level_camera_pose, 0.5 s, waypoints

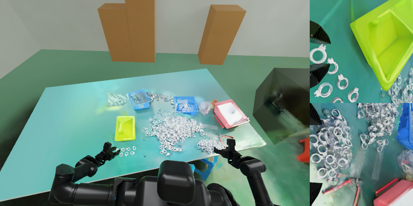R 543 1069 432, -2 74 67, 100 0 2, 94. L -343 1154 448, 34 70 62, 88 0 -48, 37. Camera 1196, 0 75 66, 100 0 0
R636767358498574567600500502094 L414788362534570562588500452037

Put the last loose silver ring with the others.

L413793362534570562588500452000
